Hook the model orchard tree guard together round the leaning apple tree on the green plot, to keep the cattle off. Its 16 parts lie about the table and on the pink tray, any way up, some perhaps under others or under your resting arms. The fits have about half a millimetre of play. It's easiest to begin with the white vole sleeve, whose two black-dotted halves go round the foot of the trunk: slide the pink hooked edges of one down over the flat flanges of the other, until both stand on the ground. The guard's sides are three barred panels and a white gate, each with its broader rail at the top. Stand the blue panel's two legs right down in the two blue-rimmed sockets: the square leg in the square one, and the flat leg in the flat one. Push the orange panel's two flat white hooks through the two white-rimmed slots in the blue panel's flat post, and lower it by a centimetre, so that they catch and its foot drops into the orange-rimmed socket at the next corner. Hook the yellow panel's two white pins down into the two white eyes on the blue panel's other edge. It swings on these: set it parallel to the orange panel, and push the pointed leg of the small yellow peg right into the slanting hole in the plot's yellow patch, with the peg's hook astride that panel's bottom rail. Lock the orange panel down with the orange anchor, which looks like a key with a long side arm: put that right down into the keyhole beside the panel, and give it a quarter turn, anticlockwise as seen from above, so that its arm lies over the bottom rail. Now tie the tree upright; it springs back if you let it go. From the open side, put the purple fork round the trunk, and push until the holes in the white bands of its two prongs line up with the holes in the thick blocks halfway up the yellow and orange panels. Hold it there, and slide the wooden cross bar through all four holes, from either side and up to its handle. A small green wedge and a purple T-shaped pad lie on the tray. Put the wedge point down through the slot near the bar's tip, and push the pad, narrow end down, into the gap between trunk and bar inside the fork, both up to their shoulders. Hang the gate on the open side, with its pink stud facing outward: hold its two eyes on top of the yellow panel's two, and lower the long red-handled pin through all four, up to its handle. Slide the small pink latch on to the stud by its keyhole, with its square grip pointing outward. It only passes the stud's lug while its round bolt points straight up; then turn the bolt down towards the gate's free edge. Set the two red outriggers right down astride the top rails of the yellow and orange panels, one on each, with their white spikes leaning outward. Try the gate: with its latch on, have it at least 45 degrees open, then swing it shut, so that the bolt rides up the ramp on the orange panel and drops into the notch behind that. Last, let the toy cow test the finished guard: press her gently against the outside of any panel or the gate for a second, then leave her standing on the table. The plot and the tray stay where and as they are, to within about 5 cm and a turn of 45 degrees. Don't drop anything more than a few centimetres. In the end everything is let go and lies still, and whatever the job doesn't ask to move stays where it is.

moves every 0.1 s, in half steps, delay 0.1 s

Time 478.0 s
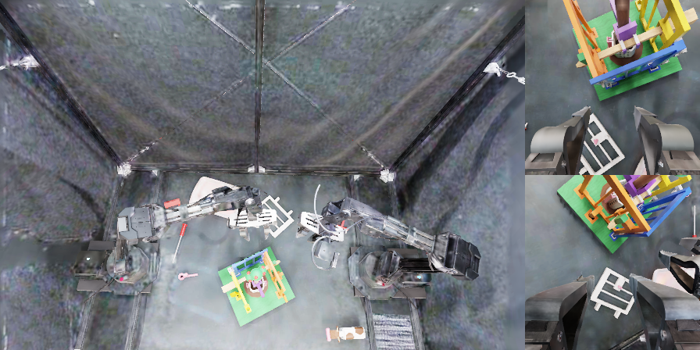C563 R543745314457589485588538474035 L507762318513595472401512494047

L510536545510524500489
L508538553510524500500
L511544561514530500500
L510538552512524499500
L510538555511524502500
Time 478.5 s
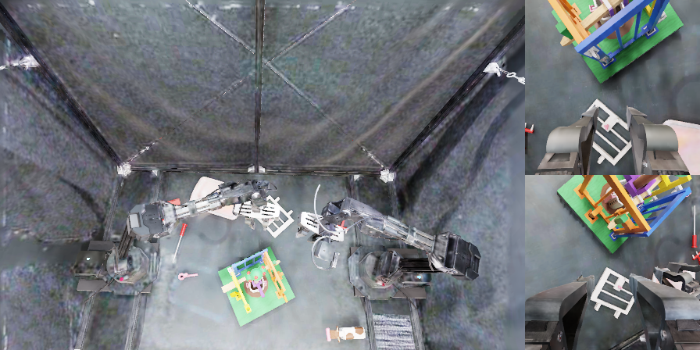C563 R543745314457589485588538474035 L508769329510597478402513517033

L514542564513530501500
L511538553511526502500
L509538557512526499500
L509542565513530501500
L508540556511526502500
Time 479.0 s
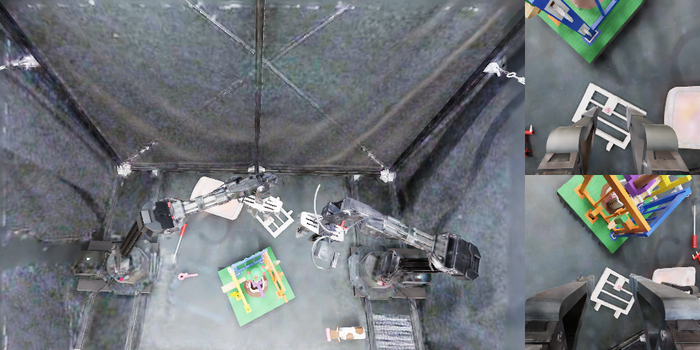C563 R543745314457589485588538474035 L510776343506599485410512541033

L506542560511526502500
L508544566513530501500
L506540557511526502500
L503546559511524502500
L504552561511526502500
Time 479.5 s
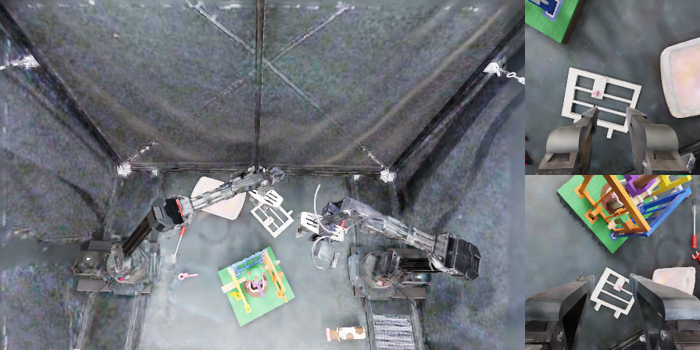C563 R543745314457589485588538474035 L511784354503600491419508558033

L503552559511526502500
L501552546510520503500
L502548530507514503500
L502542520504510502500
L502536513503508500500
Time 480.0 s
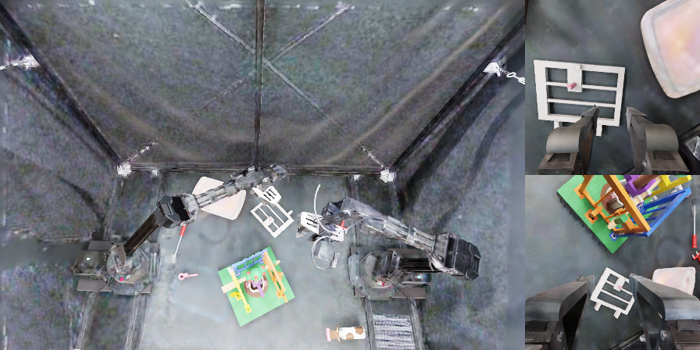C563 R543745314457589485588538474035 L511794364501600497429503570033

L499532513503506500500
L497532510
L494532509501504504500
L495532506501506504500
L495530506501506504500
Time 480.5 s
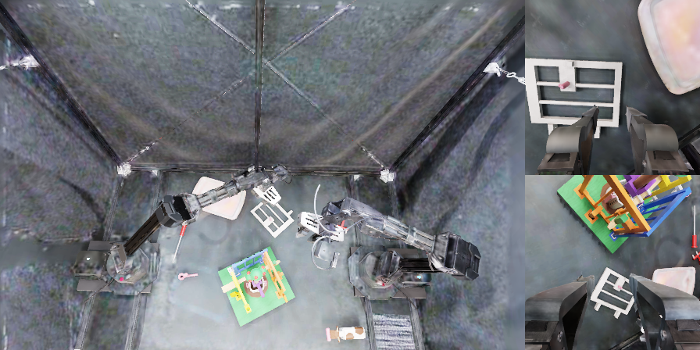C563 R543745314457589485588538474035 L512798366502600498431503572033

L495528506502504503500
L493526505
L496520501
L496516501
L496514501
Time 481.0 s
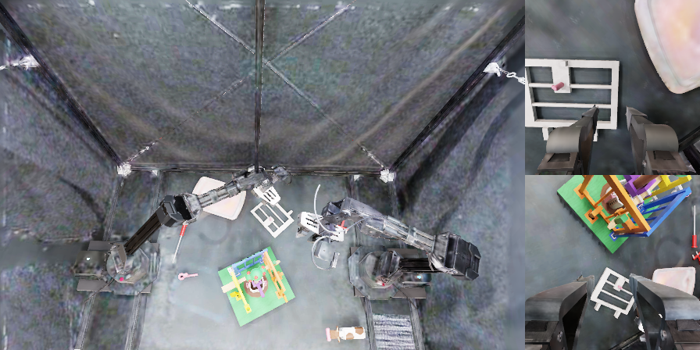C563 R543745314457589485588538474035 L511800367502600499432502574033

L496512501
L496512501
L496512501
L496512501
L496512501
L497510500
L499508498
L499504498
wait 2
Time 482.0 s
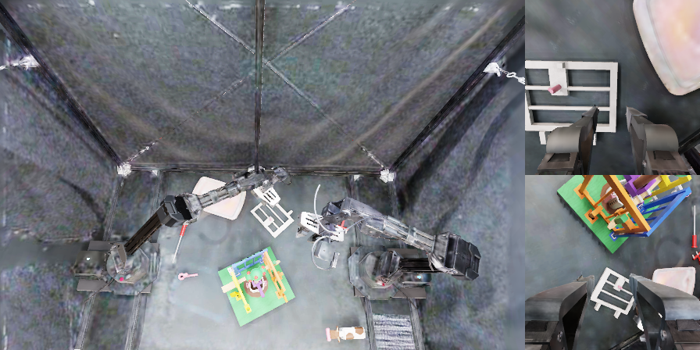C563 R543745314457589485588538474035 L511802367500600499433501574033

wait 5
L498506501
L500512503
L500510500
L500514500
L500516500
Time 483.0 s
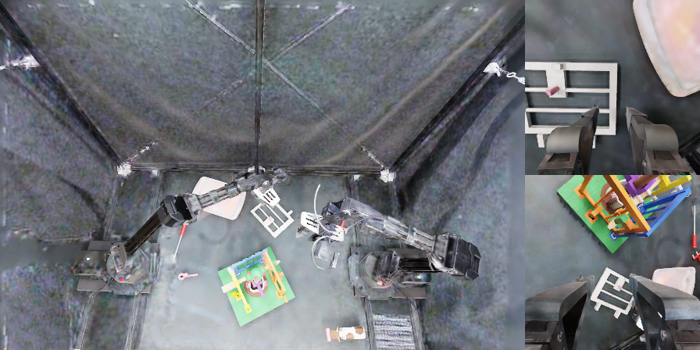C563 R543745314457589485588538474035 L511803367501600499433501574033

L500516500
L498516501
L498518501
L498516501
L498516501
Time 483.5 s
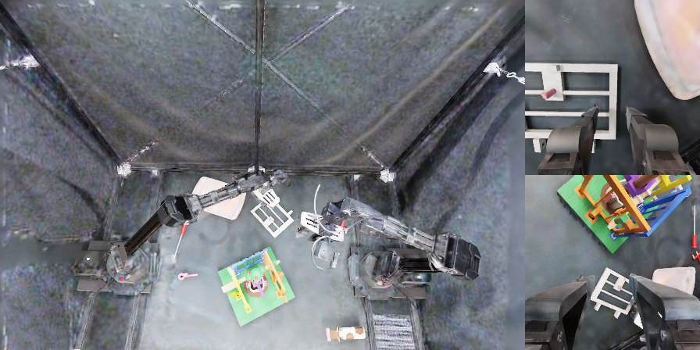C563 R543745314457589485588538474035 L511806367501600499433501574033

L500518500
L498516501
L500516500
L500516500
L500518500
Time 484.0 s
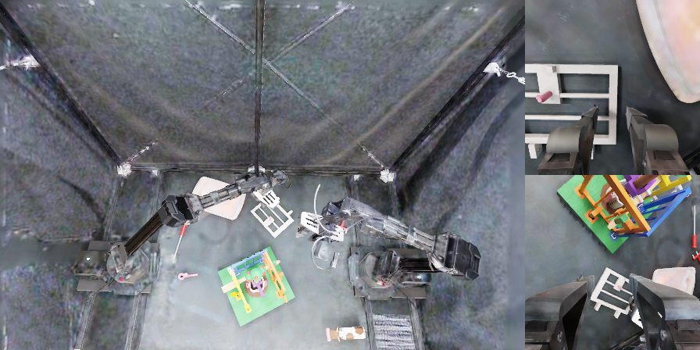C563 R543745314457589485588538474035 L511809367501600499433501574033

L500514500
L497510500
L498506501
L498504501
hold
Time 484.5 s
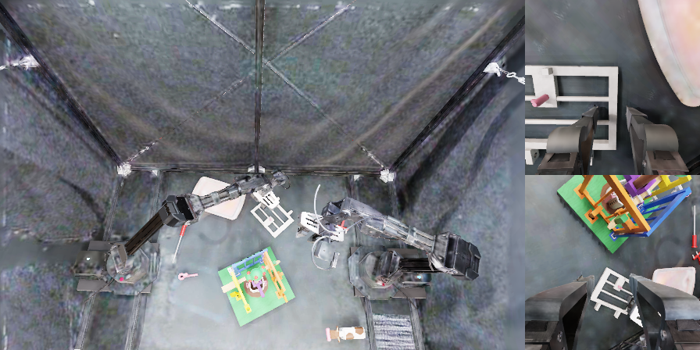C563 R543745314457589485588538474035 L511810367501600499433501574033

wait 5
L500502500498500501468
L500500500498500501468
L503498500500500500482
L504494502502500499491
L504496502502500499491
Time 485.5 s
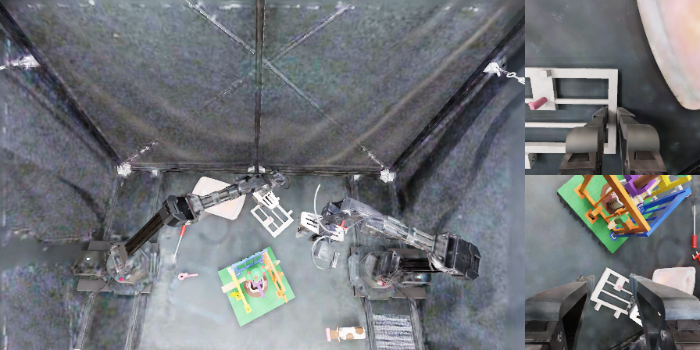C563 R543745314457589485588538474035 L510811367500600499433501574010

L504496502502500499491
L504494502
L504496502
L506496501
L506496501
L504494502
L504494502
L504496502
L503496500
L506496501
L503496500
L504494502
L504496502
L506496501
L506494501
L504494502
L506496501
L503496500
L506494501
L504496502
L506494501
L504494502
L503496500
L504494502
L504496502
L502496503
R500480503506502498500 L504470502
R503456508514506495500 L503446500
R502422513523510494500 L510406497497500492491
R503400515528514495500 L519372496493498483491
R504388519532518497491 L528342487488496469491
R505386524533520498491 L529332482484496460491
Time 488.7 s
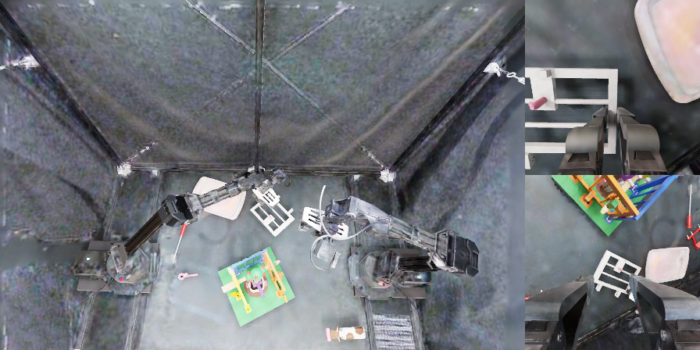C563 R544732317460592501588538471033 L510801365501600494432505573010

R503386525533524501494 L528332477482496454491
R503386525532526504500 L526334474481498452491
R499390523532526507500 L521338470481498452491
R496392522531526510500 L516342467480500455491
R487398519534524510500 L509346464480500455491
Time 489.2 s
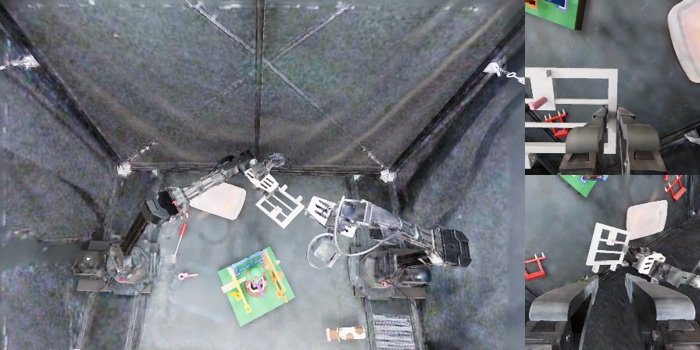C563 R544706323463587533580548464026 L516768360533592478437539567010

R476404515535522507500 L506344464482502454491
R470426507531518505500 L501358467485502459491
R471444504528518505500 L497376472487502465491
R474454501525516507500 L496394473491502470491
R481464501518510504500 L496420478493502476491
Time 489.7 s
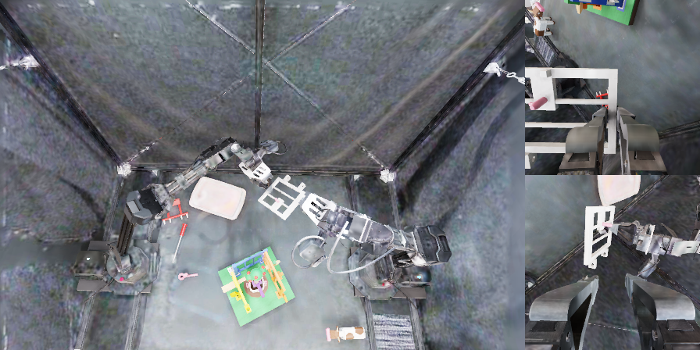C563 R538692324466577554574557465026 L517745355553578468449560562010

R484482509513506505500 L496428481495502479491
R487498517510506503500 L494434482494502482491
R487504517508506504500 L493436483496502483491
R489508515507504503500 L494442485498502484491
R492506516506504501500 L494452485498502487491
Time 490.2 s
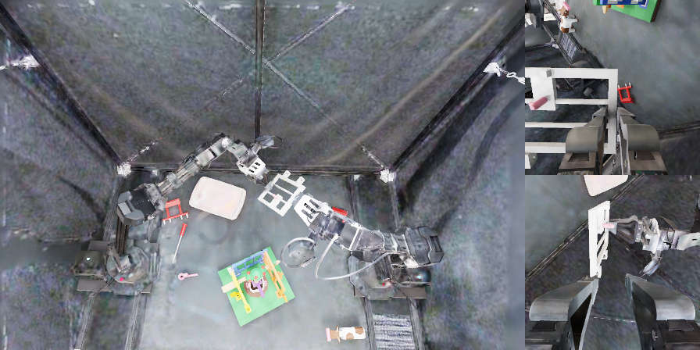C563 R534691326467572561572561467026 L516733352562570464456568558010

R494504516506504501500 L495456486498502487491
R497504517504506502500 L496460488499502488491
R495504513504504502500 L496460488499500488491
R496504515506504501500 L495460489499502488491
R496504515506504501500 L496460488499502488491
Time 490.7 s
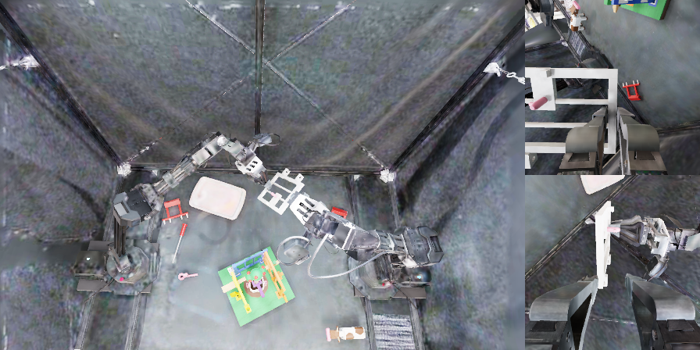C563 R532692327467571563571562467026 L516729351565567463459571557010

R498502511 L496468491499502491491
R501498509 L496472491500502493491
R503498508 L497476492501502494491
R503498508 L497476492501502494491
R503498508 L497478492
R503498508 L498476494501500494491
R503498508 L497476492501500494491
R503496508 L498476494501500494491
R503496508 L497476492501500494491
R505496507 L497478492
R505496507 L498478494
R505496507 L498480494
R505496507 L498480494
R505496507 L498480494
R505496507 L498480494
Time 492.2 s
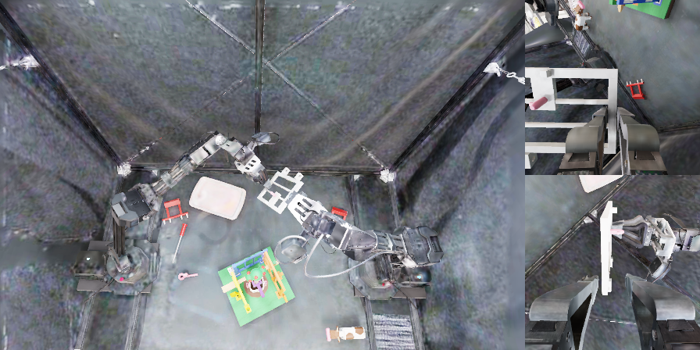C563 R531693328468570564571562467026 L516727351566565463461572557010

R503498505 L498480494
R503496505 L498482494
R504496502 L499488496
R504496502 L499490496
R503496500 L499490496
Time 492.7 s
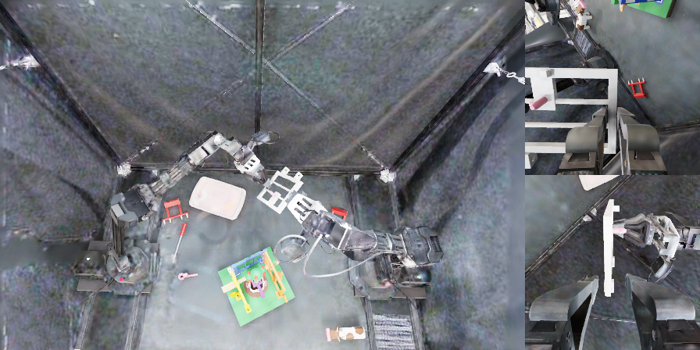C563 R531693329468570564571563467026 L515726351567564463462573557010

R503496500 L499492496
R503496500 L500494497
R503496500 L500494497
R503496500 L500494497
L500494497
L500494497
L500494497
L499494498
L500496500
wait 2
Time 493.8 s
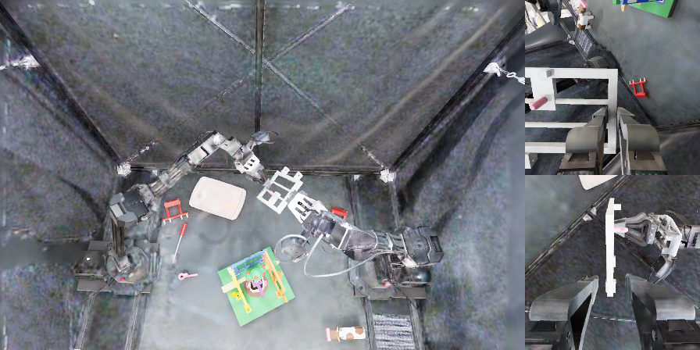C563 R532692329468569565570563467026 L515725350568564463462573557010

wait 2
R498504504
R499508508
R497510510
R495516511
R495520511500500500500
R497518510
R495516511
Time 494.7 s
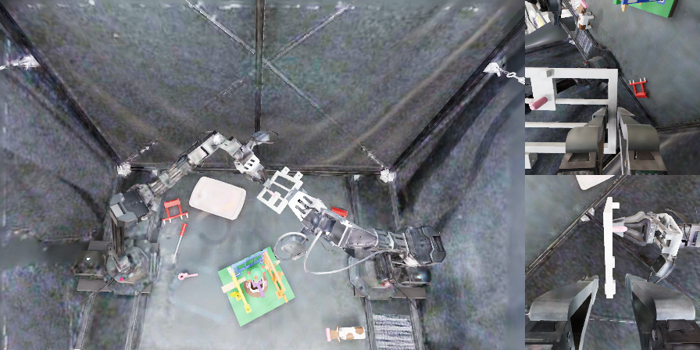C563 R531694331467568565569565467026 L515725350568564463462573557010

R494518512
R495518511
R495518511
R493518510
R493516510
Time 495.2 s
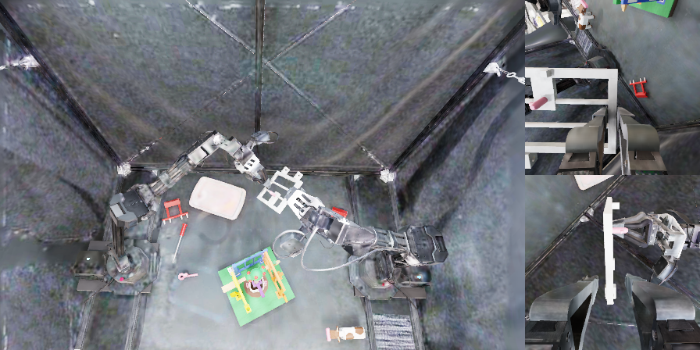C563 R531696333466568565569565467026 L515725350568564463462573557010

R494518512
R494520512
R496516508
R496514508
R496514508
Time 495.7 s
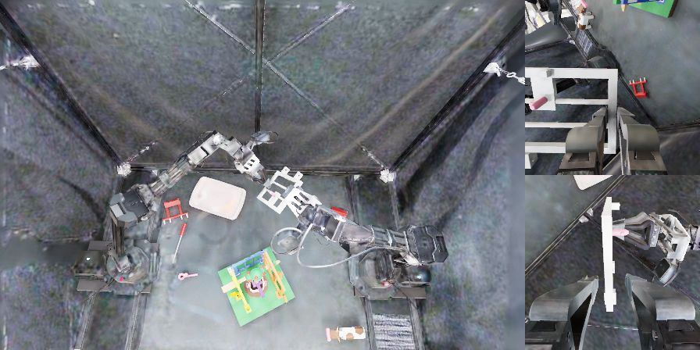C563 R530698335467568565569565467026 L515725350568564463462573557010

R497512507
R498510504
R498510501
R498508501
R500508503
R500508503
R500508503
R500508500
R500508500
R500508503
R500508503
R500508503
R500508500
R500508503
R498508501
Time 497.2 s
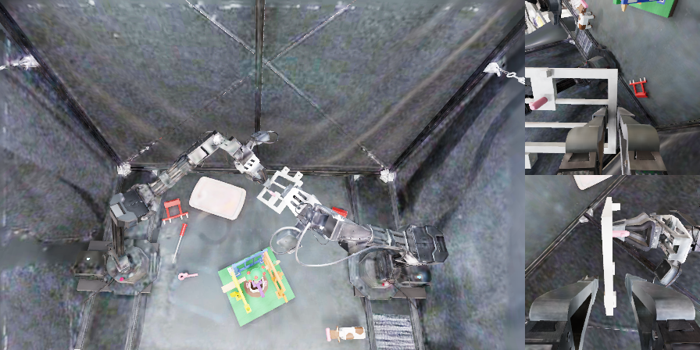C563 R529699335467568565569565467026 L515725350568564463462573557010

R501506502
R500506500
R498506501
R500504503
R500504500
R500504500
R500504500
R500504500
R500506500
R500504500
R498502501500500500474
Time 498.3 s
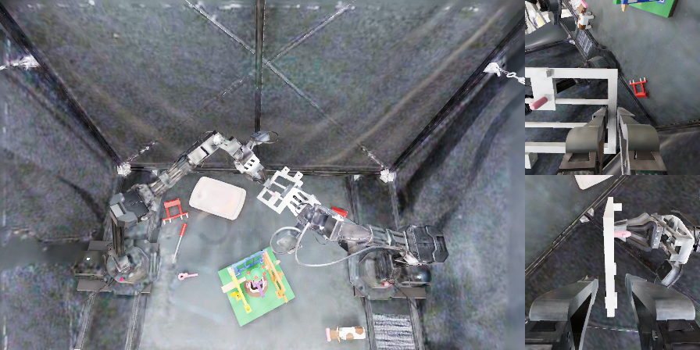C563 R529699335467569565569564467026 L515725350568564463462573557010

R498502501500500500474
R498502501500500500488
R498502501500500500493
R498502501500500500493
R498502501500500500493
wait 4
L499498498500502500514
L499498498500502500513
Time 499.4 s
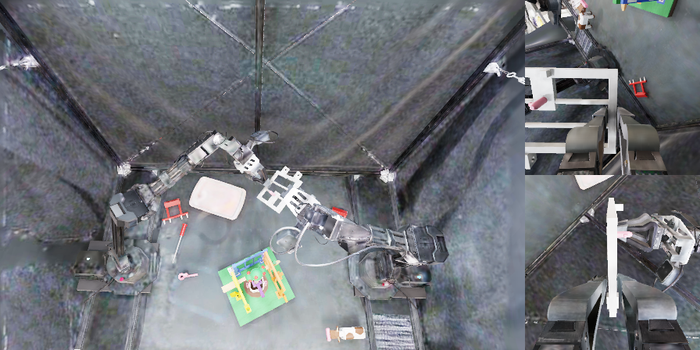C563 R529699336467569565569564467008 L515725350568564463462573557012

L500500500499500498510
hold
hold
L499506498
L483494504
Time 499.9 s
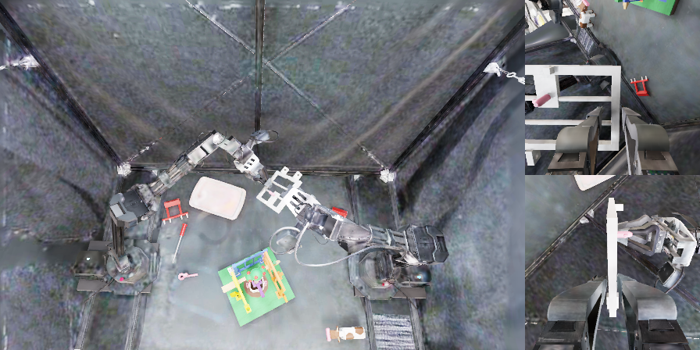C563 R529699335467569564569564467008 L516724350568563463463573557022

L469478512
L458466520
L456460524
L472470515
L488482504
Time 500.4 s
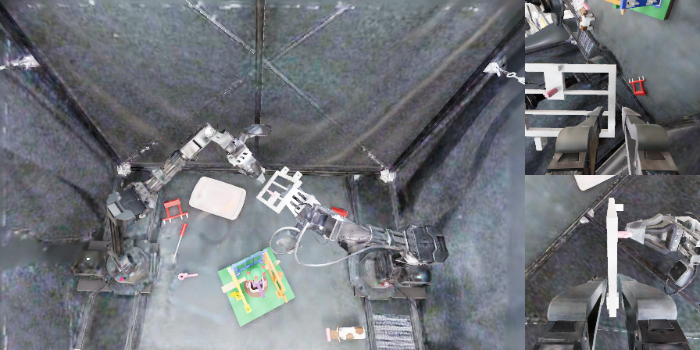C563 R529699335467569564569564467008 L509719355568563463462573557022

L496492498
L499494496
L499496496
L499496496
L500496497
L500496497
L499496496
L499496496
L500496497
L499496496
L500496497
L499496496
L499496496
L499496496
L499496496
L500496497
L500498497
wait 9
R484506474498490497493 L490484507
R465514451494480495493 L479464512
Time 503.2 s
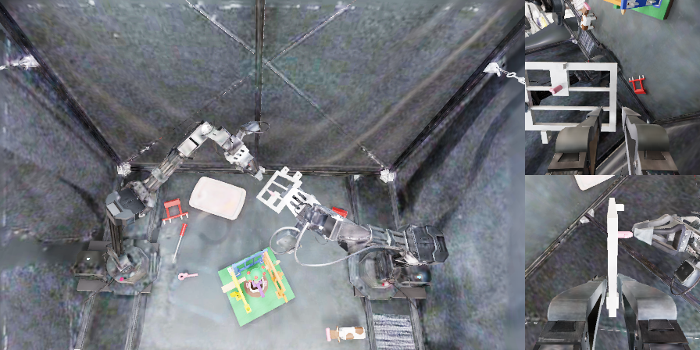C563 R529700335467569564570564467008 L508717354568563463463574557022

R467510454495480496493 L482474513
R466506443492478499493 L471512521498496511500
R463504435492474499493 L459540525496494522500
R456508421490470497493 L447552526495490528500
R468502442493478500493 L460536516497492520500
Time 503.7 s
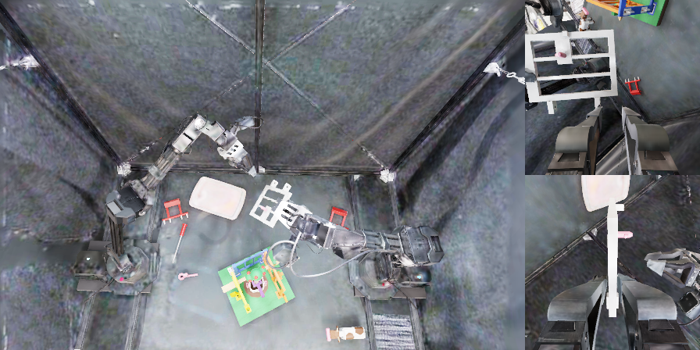C563 R521704324461575554578558476008 L501716357563568464456570556022

R473502441493478500493 L460544506498494518500
R471502432493476500493 L457562501498496521500
R465506417492470499493 L448574500499496523500
R473502435494478499493 L463556500499496516500
R476502436494478499493 L460556499499496516500
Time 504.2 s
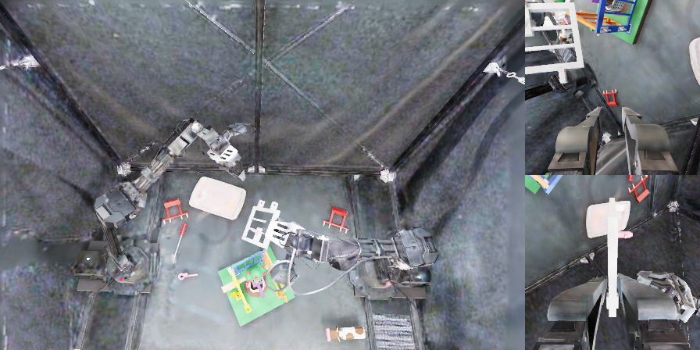C563 R515708311456578544583554486008 L492726357555576465445564553022

R475504427492474499493 L452566495498496518500
R473506414490470497493 L445574492498496521500
R481502432493478500493 L460556496499498516500
R486502432493478500493 L459558497497496517500
R485504424492474499493 L452568495497496520500
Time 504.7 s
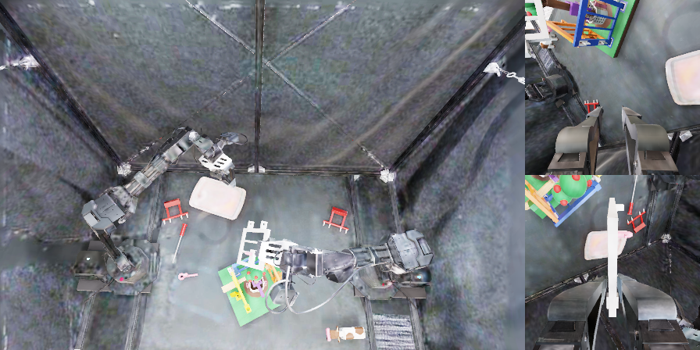C563 R510711299453582533586551496008 L484737355547582466437558551022

R482508410490470497493 L445574492498494521500
R486504429492478499493 L458556496499496516500
R490504428493478497493 L457558494498494518519
R491506423493476497493 L448568493498494521519
R491510408492472496493 L443576492497492524510
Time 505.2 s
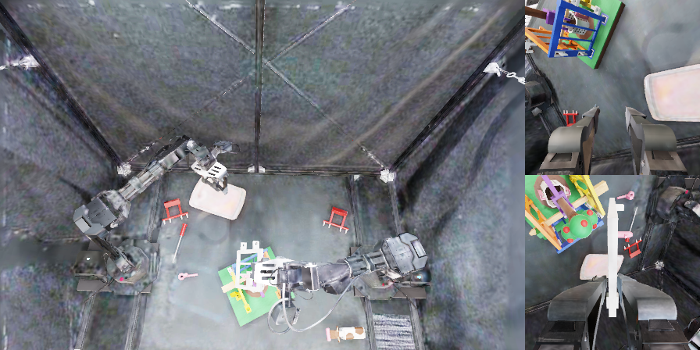C563 R507715286452585523588548507008 L475748354539586467429550549035

R496502426492478499493 L455560495496492518500
R500504428492478499493 L455558495497492520500
R500506424492476496493 L447566494498488521500
R499510410492472496493 L439576494497488524500
R502506427493478497493 L452558495497490520500
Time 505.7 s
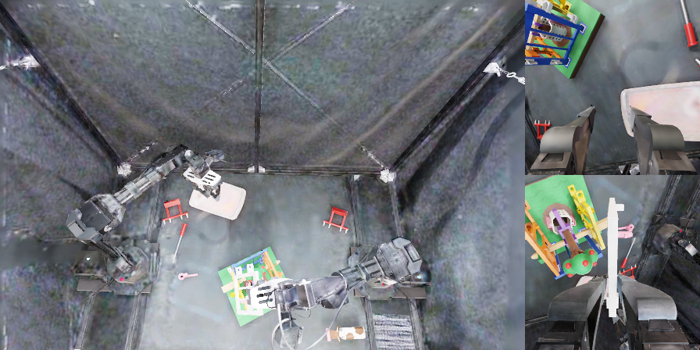C563 R505719271454588511588544519008 L466759352529591469420541545040

R505508428492480496493 L450560496497488520500
R504512423491478494493 L445566495497486524500
R509518413493474493493 L436574497497484527500
R509508430492480496493 L450558496498488521500
R511514433493482493493 L448558496498488521500
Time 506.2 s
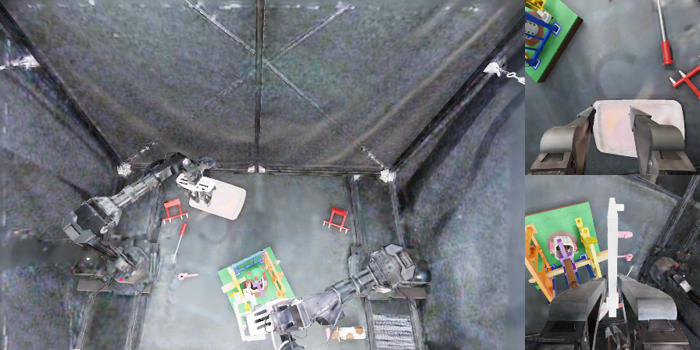C563 R505726256459591501587538531008 L455771352518594471411528536040

R510522431493482490493 L440566491499486523500
R513532422493480487493 L433574489499484526500
R515518435494482492493 L448558493498488521500
R512526452497490490493 L449558490498490521500
R509540464500496486493 L441566486499488523500
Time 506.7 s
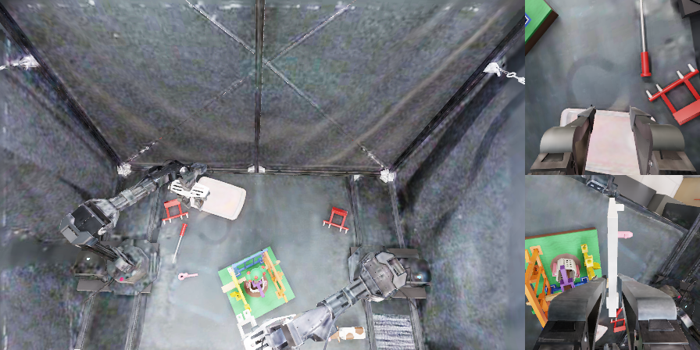C563 R506734245468595496587531538008 L446781351510596474406517528040

R507554468502500482493 L431576483500488524500
R507534473500500486493 L445558485498492518500
R507536483502502486493 L453562482497494517500
R505544494504508485493 L455574475497494517500
R503550498506510484493 L454582474499494516500
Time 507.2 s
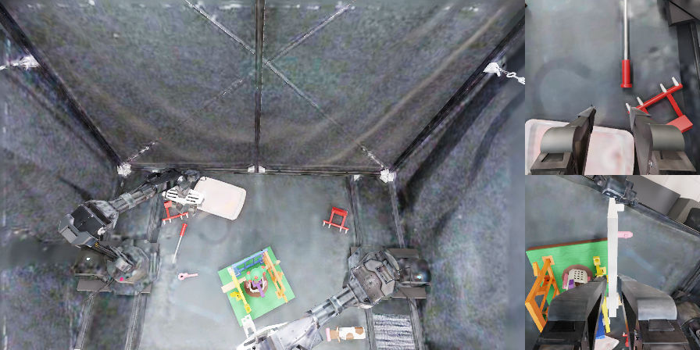C563 R505747243481598501592517536008 L438792349502597476403507522040

R504534499503508488493 L461568476495496513500
R502528499501506492493 L472544481495498511500
R499522498501504494493 L478528486494498509500
R497522500501504494493 L481522487494498509500
R499520498501504494493 L481520487494500509500
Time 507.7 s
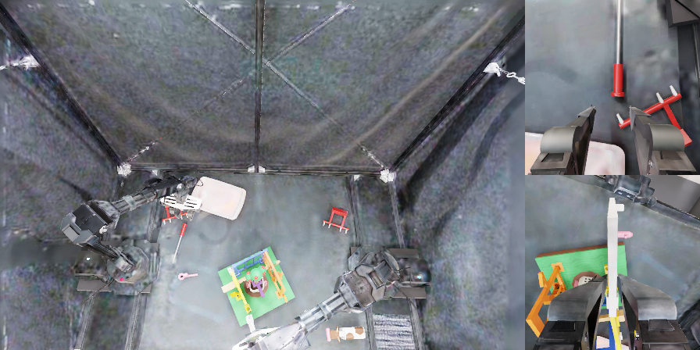C563 R505759243492599506595506531008 L434799347499597478402504520040

R499512498499502496493 L482520486493500507500
R500506497499502496493 L482520486493500507500
R499500498 L483520487493500507500
R499496498497502500493 L482520488493500507500
R499496496 L481520487493500507500
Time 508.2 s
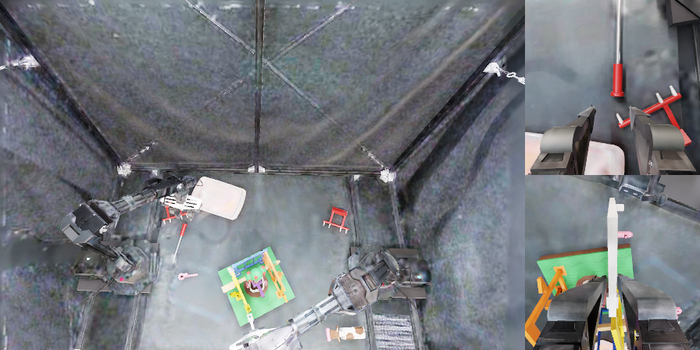C563 R505764243496600509596501529008 L434799347499597478402504520040

R499498496497502500493 L482520486493500507500
R499494496 L482520486493500507500
R500488497 L481520487494500509500
R501482494 L481520487494500509500
R501478494 L483518487493500507500
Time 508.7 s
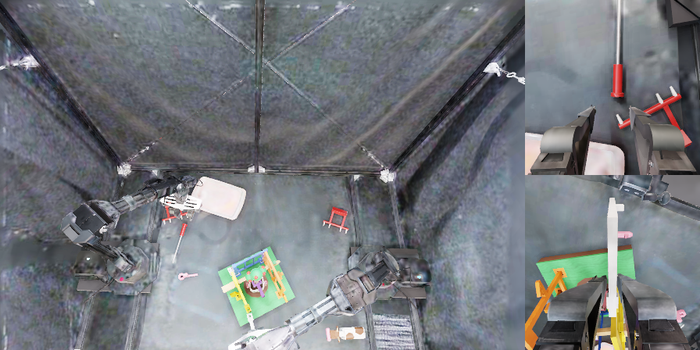C563 R504767243498600510596499528008 L434799347499597478402503519040

R501478494 L483520487493500507500
R502480496 L483520487493500507500
R501478494 L482518488493500507500
R501480494 L482518488493500507500
R502480496 L483518487493500507500
R501478494 L483518487493500507500
R502478496 L482520488494500509500
R501478494 L482520488494500509500
R501478494 L483518487493500507500
R502480496 L483518487493500507500
R501478494 L483518487493500507500
R502478496 L483518487493500507500
R502478496 L482518488493500507500
R503478493 L483518490495500506500
R502478496 L483520487493500507500
R502478496 L483518487493500507500
R501480494 L483518487493500507500
R500480497 L482520488494500509500
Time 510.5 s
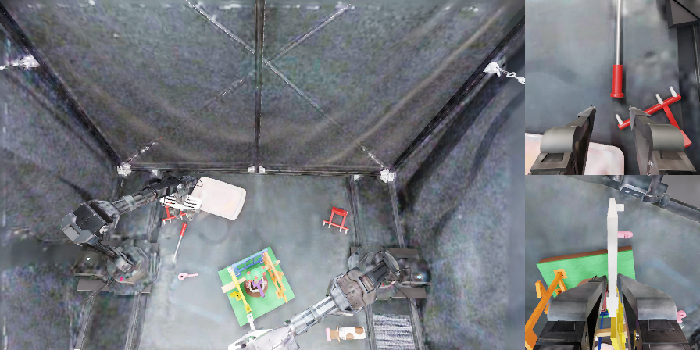C563 R505767243498600509596499528008 L434799347499597477402503519040

R500484497 L482518488493500507500
R500486500 L483518487493500507500
R500486500 L483518487493502507500
R502486499 L483518490495502506500
R500486500 L483518490495500506500
R500486500 L483518487493500507500
R500486500 L483518487493500507500
R503486500 L482518488493502507500
R500488500 L482518488493500507500
R500488500 L483518487493500507500
R502490499 L483518487494500509500
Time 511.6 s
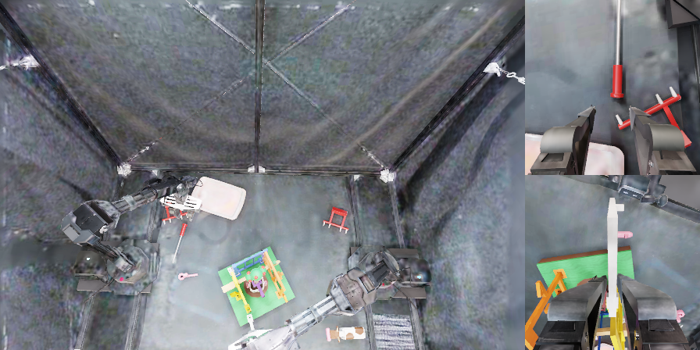C563 R504766243498600508596500528008 L434799347499597477402503519040

R501490502 L482518488495500506500
R500490500 L485518489495500506500
R501490502 L483518490493500507500
R501490502 L482518488493502507500
R502490499 L482518488493502507500
